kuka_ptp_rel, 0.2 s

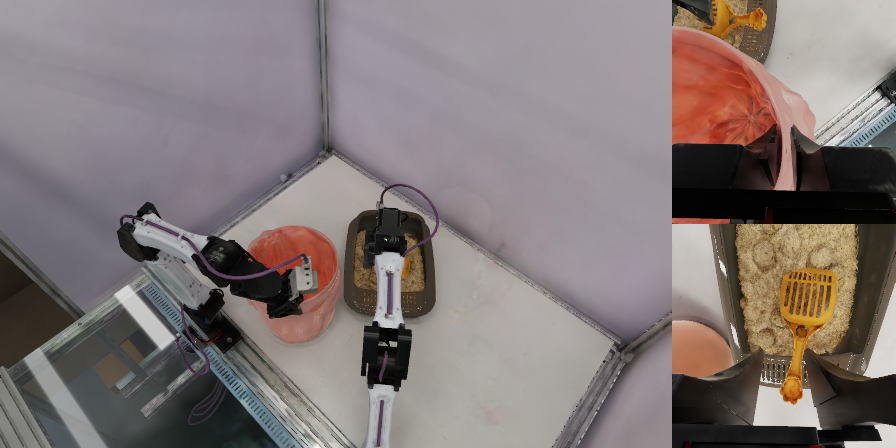R joints 38 131 129 -57 -2 -2, 419 30 147, 40 34 -85, 65 -76 0, 52. L joints -74 64 68 -52 -26 -22, 139 60 241, 59 -45 -67, -64 -76 -5, 15. Camera -155 -346 1200, 44 42 -79, 69 -72 0

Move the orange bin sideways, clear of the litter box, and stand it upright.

R: PTP_REL {A1 1.09, A2 1.02, A3 0.97, A4 -0.57, A5 -1.52, A6 1.34}
R: GRIP(52.4)
L: PTP_REL {A1 5.74, A2 -4.73, A3 -2.39, A4 -0.49, A5 3.71, A6 4.52}
L: GRIP(10.1)
